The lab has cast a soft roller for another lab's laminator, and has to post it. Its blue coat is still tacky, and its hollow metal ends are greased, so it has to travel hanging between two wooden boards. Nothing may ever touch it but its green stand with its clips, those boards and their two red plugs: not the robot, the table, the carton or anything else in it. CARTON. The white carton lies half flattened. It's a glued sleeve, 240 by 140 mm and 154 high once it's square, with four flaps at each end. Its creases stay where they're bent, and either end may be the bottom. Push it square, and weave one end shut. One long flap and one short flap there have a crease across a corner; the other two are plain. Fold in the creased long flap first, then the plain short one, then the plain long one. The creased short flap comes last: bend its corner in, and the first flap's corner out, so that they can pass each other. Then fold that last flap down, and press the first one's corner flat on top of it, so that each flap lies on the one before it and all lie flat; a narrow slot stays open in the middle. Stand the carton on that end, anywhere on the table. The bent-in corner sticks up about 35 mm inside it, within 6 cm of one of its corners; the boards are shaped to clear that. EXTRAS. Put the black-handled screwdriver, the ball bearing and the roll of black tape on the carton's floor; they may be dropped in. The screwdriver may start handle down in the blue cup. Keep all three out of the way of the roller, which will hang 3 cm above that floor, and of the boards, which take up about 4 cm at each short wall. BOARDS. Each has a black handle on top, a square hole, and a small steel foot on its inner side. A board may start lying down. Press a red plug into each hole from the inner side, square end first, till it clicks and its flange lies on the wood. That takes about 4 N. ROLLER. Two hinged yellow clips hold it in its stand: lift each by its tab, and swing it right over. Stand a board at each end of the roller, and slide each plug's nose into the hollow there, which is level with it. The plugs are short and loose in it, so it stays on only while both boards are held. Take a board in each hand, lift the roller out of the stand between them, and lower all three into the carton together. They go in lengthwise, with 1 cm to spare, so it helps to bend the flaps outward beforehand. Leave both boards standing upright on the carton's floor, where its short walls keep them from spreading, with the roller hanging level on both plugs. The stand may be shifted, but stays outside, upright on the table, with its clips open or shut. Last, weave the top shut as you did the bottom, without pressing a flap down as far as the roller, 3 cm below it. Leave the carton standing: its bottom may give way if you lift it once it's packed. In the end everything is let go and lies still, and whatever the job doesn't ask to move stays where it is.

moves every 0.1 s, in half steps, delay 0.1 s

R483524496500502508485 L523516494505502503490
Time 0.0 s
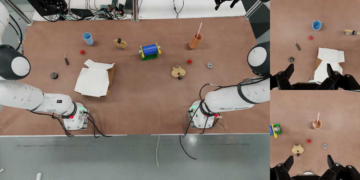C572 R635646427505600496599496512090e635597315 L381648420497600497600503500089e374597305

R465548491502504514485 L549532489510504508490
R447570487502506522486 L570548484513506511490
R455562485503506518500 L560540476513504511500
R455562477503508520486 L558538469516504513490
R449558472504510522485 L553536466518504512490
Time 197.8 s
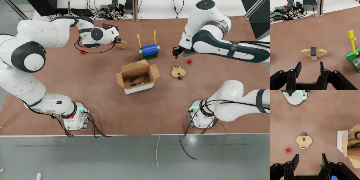C572 R577684368506600495403505476065e659598288 L457718430515582555597500474054e384604323

L517506525
L516502523
L516498521
L514498521
L513500519
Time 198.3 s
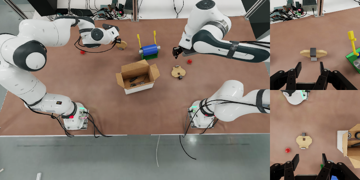C572 R577684368506600495403505476065e659598288 L458719431515582555597500474054e384605324

L510502516
L508502514
L508502514
L507502513
L507502513
L507502513
L507502513
L507502513
L507502513
L504502509
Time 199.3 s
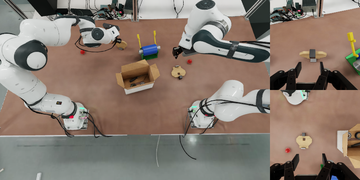C572 R577684368506600495403505476065e659598288 L459719432515582556597499474054e384605325

L501502506
hold
hold
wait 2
L502524516
L506544530
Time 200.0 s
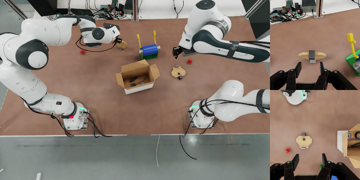C572 R577684368506600495403505476065e659598288 L459719433515582556597500474054e385607327

L509556535
L514564540
L516560537
L517548533
L516536529
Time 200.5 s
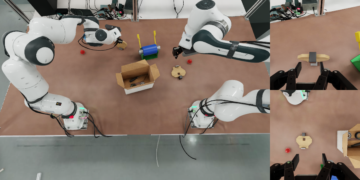C572 R577684368506600495403505476065e659598288 L460729439514582556597501475054e387611334

L514526523
L510514516
L507510513
L507510511
L507510511
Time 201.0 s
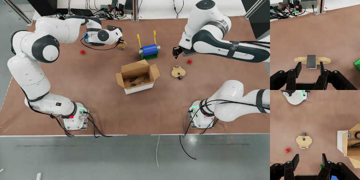C572 R577684368506600495403505476065e659598288 L461733442514582556597501475054e388615339

L507514511
L507514511
L506510507
L505506505
L505502503
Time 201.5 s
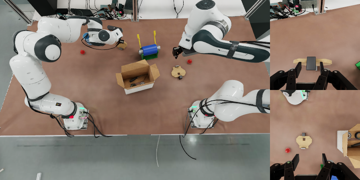C572 R577684368506600495403505476065e659598288 L461735443514582556597501475054e389617340

L504500501
L504498499500502498460
L504498499500502498460
L504500499500502498460
L504500499500502498463
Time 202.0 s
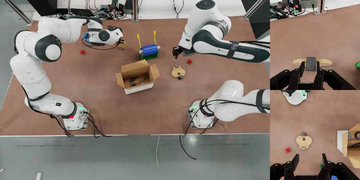C572 R577684368506600495403505476065e659598288 L462735444514582556597501475025e389617341

L504500499500502498475
L504500499500502498475
L504500499500502498475
hold
hold
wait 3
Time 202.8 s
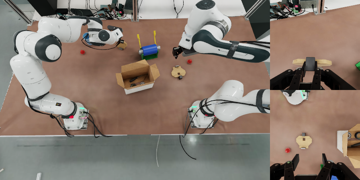C572 R577684368506600495403505476065e659598288 L462735444515582556597500474025e389617341

hold
hold
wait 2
L498464499499502502490
L496430499499502504490
L485424498501510518490
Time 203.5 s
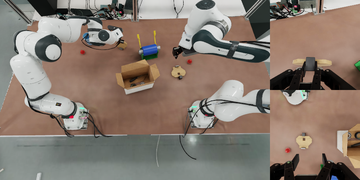C572 R577684368506600495403505476065e659598288 L463734444516582555596500472025e388617340

L468426496502516532490
L454448489501520545490
L449468480498524548490
L450486476496524550490
L448498476494526549490
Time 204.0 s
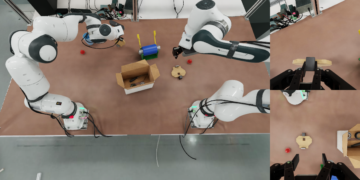C572 R577684368506600495403505476065e659598288 L459727445506584555588521458025e387614338

L449502478492526550490
L449500480492526550490
L452498481492526550490
L456498482490526550490
L459498484490526548490
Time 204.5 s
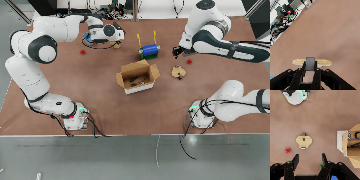C572 R577684368506600495403505476065e659598288 L451730443491585552569543442025e388614337

L461500485488526549490
L464504487488526549490
L464508489486528549490
L466512490486528549490
L467514492484528550490
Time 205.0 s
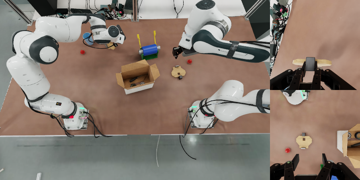C572 R577684368506600495403505476065e659598288 L445733441476584549543554428025e390615338

L468514496484528550490
L468514496484528550490
L470514497481528548490
L470514497481526548490
L470514497479526549490
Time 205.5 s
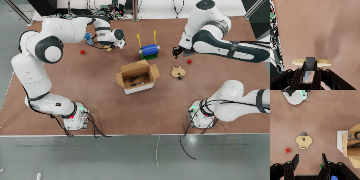C572 R577684368506600495403505476065e659598288 L439738440462580545513553416025e393619341

L473514499479526549490
L473516499479526549490
L473516499478526549490
L473516499478524549490
L473516501476524550490
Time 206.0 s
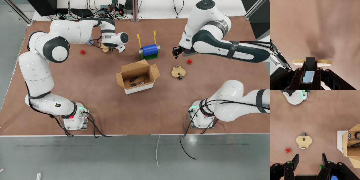C572 R577684368506600495403505476065e659598288 L436744439449575542484541410025e397625345

L475514500476524550490
L475514500473524548490
L477514500473522548490
L478514502471522549490
L480516501473518546490
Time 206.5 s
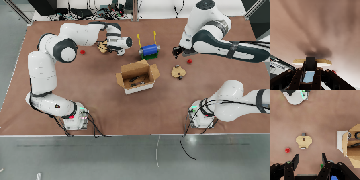C572 R577684368506600495403505476065e659598288 L432750439436566540462518409025e403633349

L484518502474516544490
L488520501483510531490
L490516502491506521490
L490510501497502513490
L488496501499500511490
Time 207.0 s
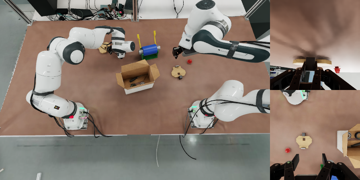C572 R577684368506600495403505476065e659598288 L431758439430561538453502412025e407641352

L488490501499500511490
L489494499498500509490
L489500499498500509490
L491504496498500509490
L491508496498500509490
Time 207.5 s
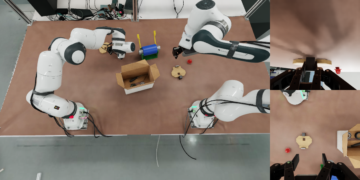C572 R577684368506600495403505476065e659598288 L431758440430560539453502412025e408643352

L491506496498498507490
L491506496500498506490
L491504496499498504530
L491504496497498505530
L491504496497498505530
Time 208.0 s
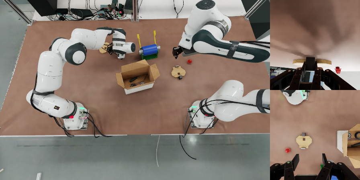C572 R577684368506600495403505476065e659598288 L431759440429559539453501412034e408644353

L491504496499498504521
L493498496499500504508
L495494495
L495490497
L495490497
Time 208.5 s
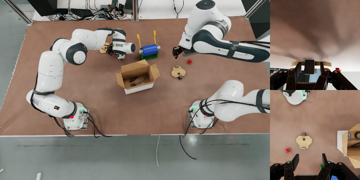C572 R577684368506600495403505476065e659598288 L430760440429559538453501412055e409645353

L495490497
L495490497
L495490497
L495490497
L495490497
L495490497
L497490497
L497492497
L500492498
L498494499
L498494499
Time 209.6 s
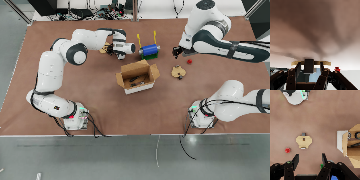C572 R577684368506600495403505476065e659598288 L430760439428558538453500412055e409645353

L498494499
L498494499
L498494499
L498494499
L498494499
L500496498
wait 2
L499500496
L499502496
L499502496
L499502496
L499502496
L499502496
L522480482
L546460470
L520438458497498497500
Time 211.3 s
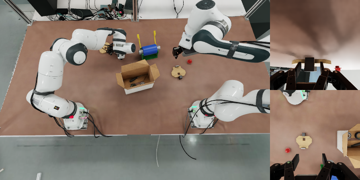C572 R577684368506600495403505476065e659598288 L431758439428557539453500412055e408642352

L485424450494498491500
L441432455491496488500
L405446460490496486500
L398464464490498484500
L398480464489498482500
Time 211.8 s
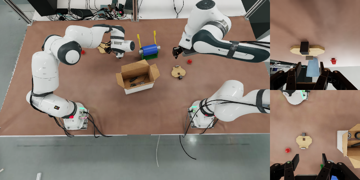C572 R577684368506600495403505476065e659598288 L425745435429559538453500412055e403631347

L403488461489498482500
L413492460490500484500
L416492462492500484500
L416490464492500484500
L419490467492500486500
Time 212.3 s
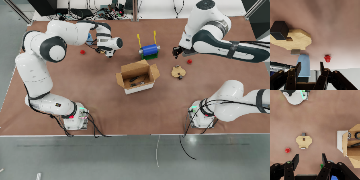C572 R577684368506600495403505476065e659598288 L406743431432565535454499411055e391620342

L418488470494500485500
L416486472494500485500
L417486476494502485500
L418488480497502486500
L423490483497502486500
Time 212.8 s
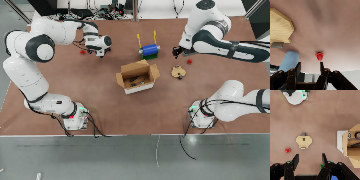C572 R577684368506600495403505476065e659598288 L389742427436570531455498411055e383612336

L434492486497502488500
L450492490499504490500
L465500499500504492500
L479508505502504493500
L486512510503504495500
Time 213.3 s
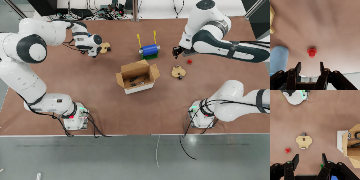C572 R577684368506600495403505476065e659598288 L378742425439574529455498411055e378608332

L491514513
L493516514
L493520514
L494522516502502493500
L496526516502500493500
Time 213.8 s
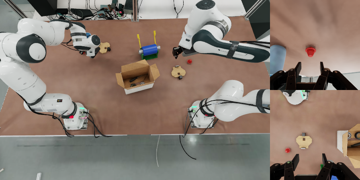C572 R577684368506600495403505476065e659598288 L375742426439573530454498411055e377608332

L500524515502500493500
L503520514503500495500
L506518515503500495500
L508516514503500495500
L508514516503500495500
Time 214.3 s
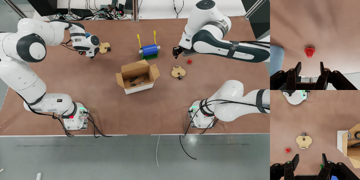C572 R577684368506600495403505476065e659598288 L374744425439573530453497412055e377609333

L508514516503500495500
L508514516503500495500
L508514516503500495500
L508514516503500495500
L508512516503500495500
L506510515503498495500
L505506511
L504504507
L505500505
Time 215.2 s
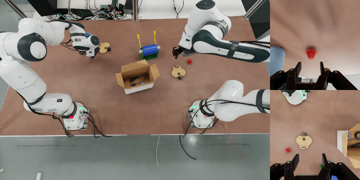C572 R577684368506600495403505476065e659598288 L374745427440574530453498412055e376610334

L505500505
L505500505
L505500505
L505500505
L505500505
L505500503
L505500503
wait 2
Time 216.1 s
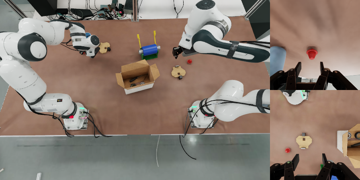C572 R577684368506600495403505476065e659598288 L374745427440574530454499411055e376610334

hold
hold
L487518505
L474532511
L471540514
L469544514
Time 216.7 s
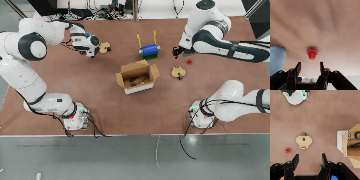C572 R577684368506600495403505476065e659598288 L372748428440574531454500411055e375611336

L471540516
L475532515
L481524513
L486516510
L488512509
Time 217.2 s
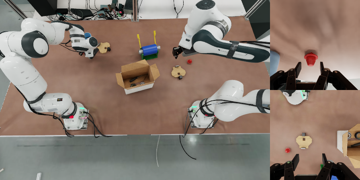C572 R577684368506600495403505476065e659598288 L368754430441575530454499411055e373615341

L486510508
L484512508
L484512508
L487510505
L491506504
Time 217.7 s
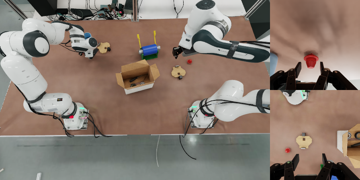C572 R577684368506600495403505476065e659598288 L367756431441575530454499411055e373616342

L495502503
L494500501
L494498501502502500460
L496498501500502500460
L496498499500500500460
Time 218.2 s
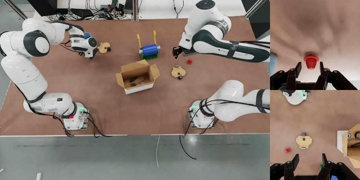C572 R577684368506600495403505476065e659598288 L366757432441575531454500411037e373617343

L497498497500500502462
L497498497500500502471
L497498497500500502471
L497498497500500502471
L497498497
L497498497
hold
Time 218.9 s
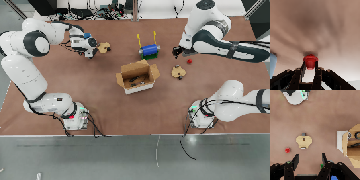C572 R577684368506600495403505476065e659598288 L366757432441575531454500411029e373617343

hold
hold
hold
hold
hold
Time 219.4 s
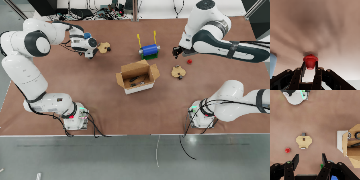C572 R577684368506600495403505476065e659598288 L366757432441574531454500411029e373616342

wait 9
L504464499500502500490
L508430500
L535422508500510500490
L563424513498518499490
L576440514496522499490
L588460514496524499490
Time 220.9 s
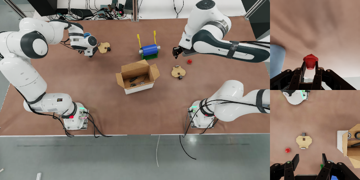C572 R577684368506600495403505476065e659598288 L372747434443573537448502415029e375613338

L591474516494524500490
L589484518494524500490
L591484524494524500490
L593480532496526501490
L592478538496526501490
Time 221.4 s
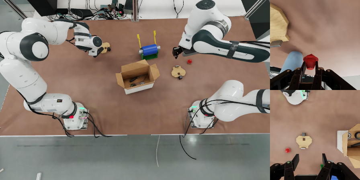C572 R577684368506600495403505476065e659598288 L389744435449574544436501423029e378611335

L595478542498526500490
L598480543498526500490
L594482544498526500490
L597486547498528500490
L597490549496528501490
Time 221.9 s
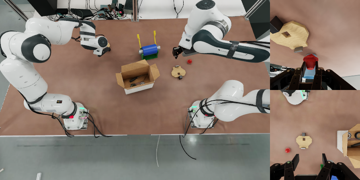C572 R577684368506600495403505476065e659598288 L406740438455574551426501433029e382611335

L593494548496526501490
L567500543496518501490
L554518542498514500490
L543532539498512500490
L541538537498512500490
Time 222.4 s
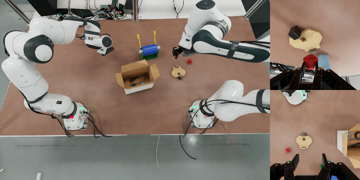C572 R577684368506600495403505476065e659598288 L417738441461573555419500442029e384613336

L536536534498510499490
L529534532498506499490
L521530532
L516528531
L514526529
